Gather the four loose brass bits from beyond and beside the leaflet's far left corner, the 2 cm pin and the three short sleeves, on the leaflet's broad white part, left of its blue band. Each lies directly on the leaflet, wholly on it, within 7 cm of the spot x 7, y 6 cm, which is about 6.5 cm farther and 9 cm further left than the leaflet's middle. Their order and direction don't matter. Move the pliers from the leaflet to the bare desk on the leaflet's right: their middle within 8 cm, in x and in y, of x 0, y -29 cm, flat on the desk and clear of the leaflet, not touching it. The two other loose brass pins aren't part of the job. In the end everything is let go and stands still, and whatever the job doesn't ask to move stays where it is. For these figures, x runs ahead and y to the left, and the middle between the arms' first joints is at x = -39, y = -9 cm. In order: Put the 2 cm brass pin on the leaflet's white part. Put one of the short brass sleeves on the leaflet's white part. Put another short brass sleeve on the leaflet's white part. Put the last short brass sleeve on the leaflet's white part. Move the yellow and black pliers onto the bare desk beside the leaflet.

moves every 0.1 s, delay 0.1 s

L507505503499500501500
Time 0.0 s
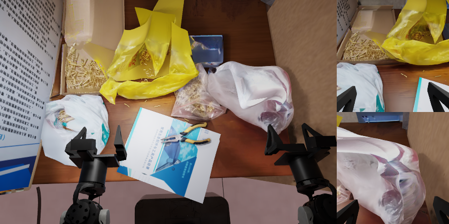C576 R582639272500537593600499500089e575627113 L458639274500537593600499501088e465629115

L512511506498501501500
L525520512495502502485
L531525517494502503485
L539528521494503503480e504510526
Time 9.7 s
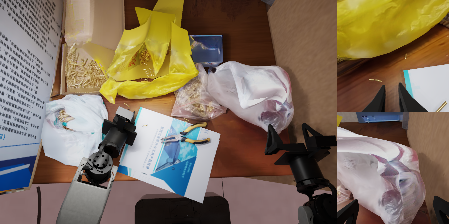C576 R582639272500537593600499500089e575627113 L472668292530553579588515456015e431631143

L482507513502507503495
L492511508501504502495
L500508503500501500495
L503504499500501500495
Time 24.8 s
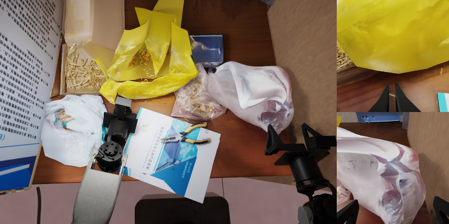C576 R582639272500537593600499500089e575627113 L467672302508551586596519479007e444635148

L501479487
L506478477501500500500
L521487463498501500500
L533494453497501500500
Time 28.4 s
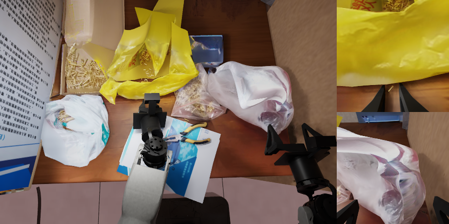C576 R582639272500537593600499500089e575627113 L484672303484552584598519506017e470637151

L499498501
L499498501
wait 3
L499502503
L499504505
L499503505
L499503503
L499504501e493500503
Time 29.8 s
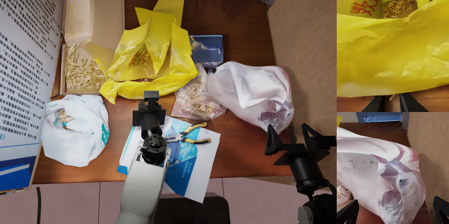C576 R582639272500537593600499500089e575627113 L483672305484551585598520507017e468638153

L500503498
L500503498
L500503499
L500503499
L500502499
L500502499
L500502499
hold
L500501500499500500495
L500501500499500500495
L500501499500500500495
L499500500500500500495
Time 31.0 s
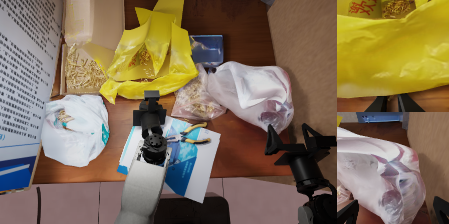C576 R582639272500537593600499500089e575627113 L484673305484551585598519506012e468638153

L499499501500500500495
L499499501500500500495
L500500500500500500495
L500500500500500500495
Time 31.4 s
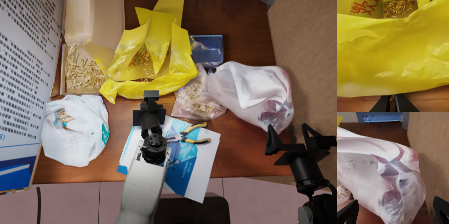C576 R582639272500537593600499500089e575627113 L484672305484551585598520507006e468638154

L500500500500500500495
L500500500500500500509
hold
hold
hold
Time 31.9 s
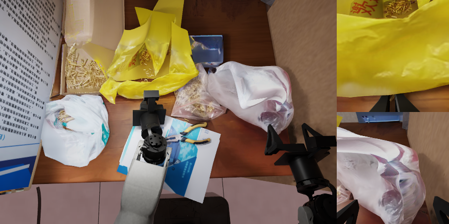C576 R582639272500537593600499500089e575627113 L484672305484551585598520507006e468638154

hold
L500493499
L500487498
L500481489
L501478480
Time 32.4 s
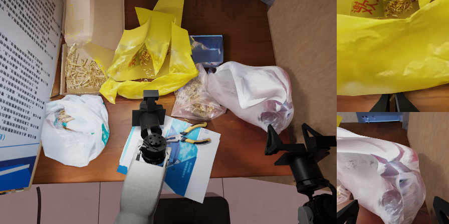C576 R582639272500537593600499500089e575627113 L483671304484552584598520506006e468637152

L498486464500500499500
L495495453498500500500
L494500445496500500500
L494500445496500499500
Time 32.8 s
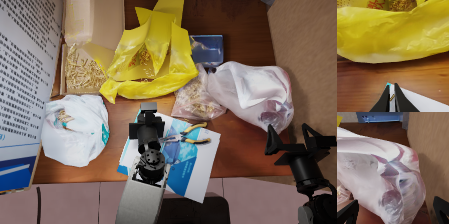C576 R582639272500537593600499500089e575627113 L482666291484554583598519506006e466636140

L495500454
L495501463499500500500
L497505479
L499508491
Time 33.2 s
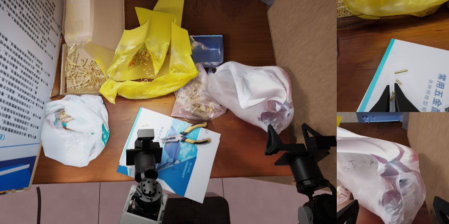C576 R582639272500537593600499500089e575627113 L481669273485559580598519505006e464632125

L500504500
L500502501
L500499501501500500514
L500496502501500500511
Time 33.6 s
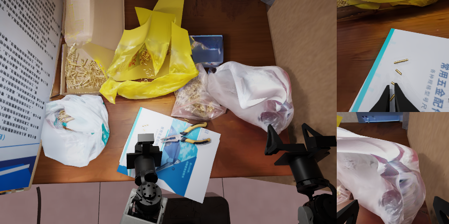C576 R582639272500537593600499500089e575627113 L480672271485558580598519505008e463632123

L500496502501500500506
L500496502
L500496502
L500496502
L501496502
L501497501
L501498501
hold
R500492496 L500491500
R500483492 L500483500
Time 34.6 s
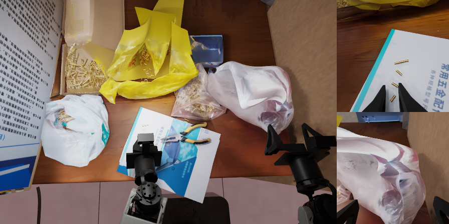C576 R582638272500537593600499500089e575627113 L480672272485558580598519505016e463632123

R500467485 L503483500500504500500
R500459479 L506488499499507499500
R500453476 L511492498497514500506
R500454477e509491484 L516492498496520500506
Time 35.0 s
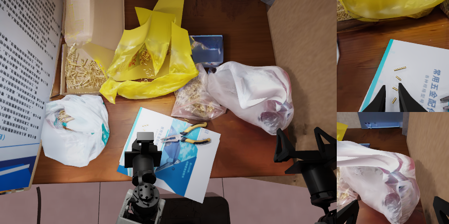C576 R582625266500536593600499501089e576625109 L482666272491559580598518498017e458631124

R500466482e510493488 L520489498496526500509
R501477488 L519486500496529501507
R501492494 L521486500495532501509e427490541
R500498497 L525486499494535501506e425486552
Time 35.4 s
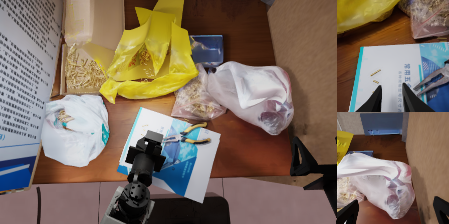C576 R581612260499536593600499501089e578623105 L490663271518564575592515465027e439630130

L527488499493538501509e425481563
L527488500493540501507e427477573
L527491502493542501509e434473581
Re507499499 L526493503493543501507e444471587
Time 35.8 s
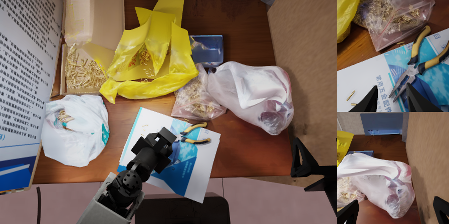C576 R581611260499536593600499501089e578623105 L501659269545568558573510432036e420626146

Re507499499 L525498504493544501509e456471588
L527500503492545501506e468472591
L524504504493542501506e478476584
L520507505494539502500e487479577
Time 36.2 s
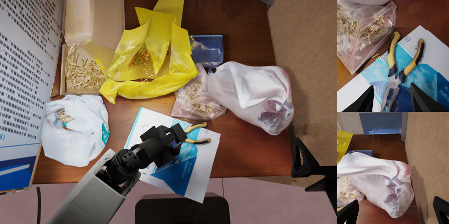C576 R582612260500536593600499501089e580623105 L510659269562570536546504411046e409621164

L513513506495531502500e494484561
L506519507497523503500e499489546
L501514508498514502500e500493529
L498505508500504501500
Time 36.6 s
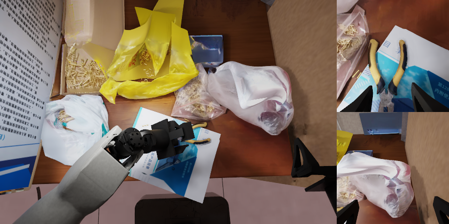C576 R582612260500536593600499501089e580623105 L515664269569572511517499401048e407618179

L499498505
L501501497
L502502496
L501501497
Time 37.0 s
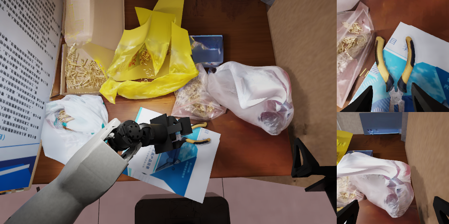C576 R582612260500536593600499501089e580623105 L514664272568572511516500401048e407617183

L501501498
L501501498
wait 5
L504505500500500503500
L507510499499500506500
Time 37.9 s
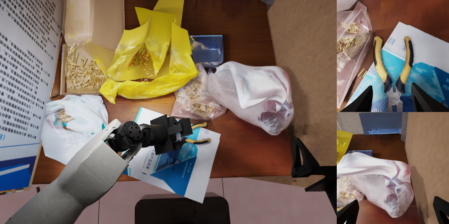C576 R582612260500536593600499500089e580623105 L514665271568572511516500401048e408617183

L508513500499500505500
L507511504500500503500
L501509506
L499508505
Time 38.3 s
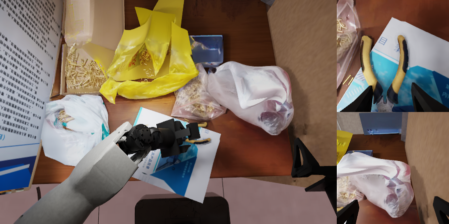C576 R582612260500536593600499500089e580623105 L518670269565576509514499401048e410618184

L499505502500500501460
L500501501500500500460
L500501500500500500465
L500501500500500500465
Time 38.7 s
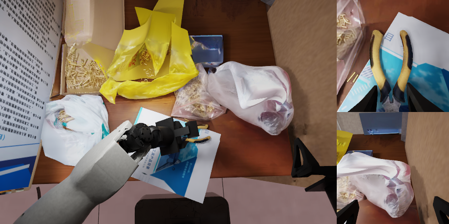C576 R582612260500536593600499500089e580623105 L517671271563577510515501401036e410618184

L500500501500500500465
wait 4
L500493500
L500485500
L506480498
L512477496
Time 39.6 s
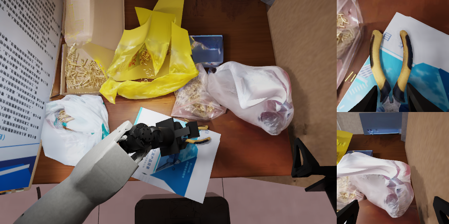C576 R582612260500536593600499500089e580623105 L517670269563577509515499401036e411618185

L527483492501502499490
L541489488501503499490
L559493483500504499490
L569493480500504498490
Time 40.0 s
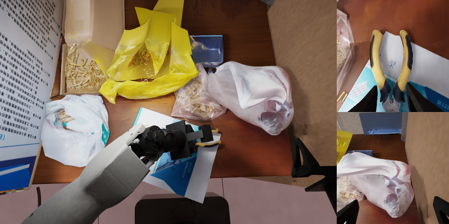C576 R582612260500536593600499500089e580623105 L527667265562578507513499401036e415620187

L573492484501504498490
L572494486502504498490
L563495490502503498490
L555496491501502498490
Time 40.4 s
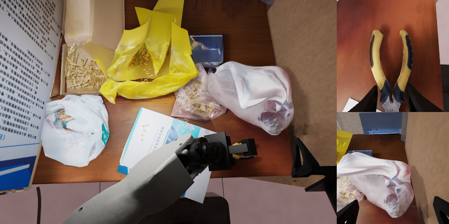C576 R582612260500536593600499500089e580623105 L555668256563578503507499400036e432627191

L537501495
L522507499501501500490
L508510503
L502510504e507504494
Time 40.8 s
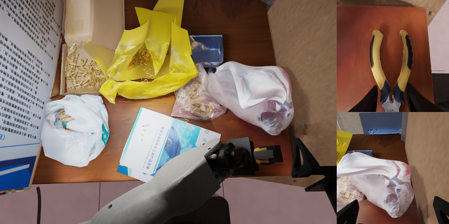C576 R582612260500536593600499500089e580623105 L569670253564577501504499400036e443630192

L500506505e505504493
L500504504
L501502499
L501500498
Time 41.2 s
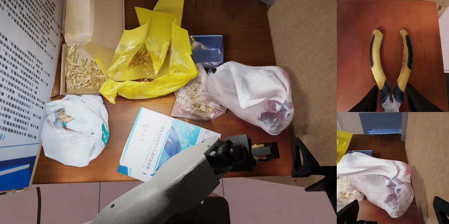C576 R582612260500536593600499500089e580623105 L568672256563577503505501400036e445630191

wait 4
L501500499500500499515
L501500499500500499515
L500500499499500500513
hold
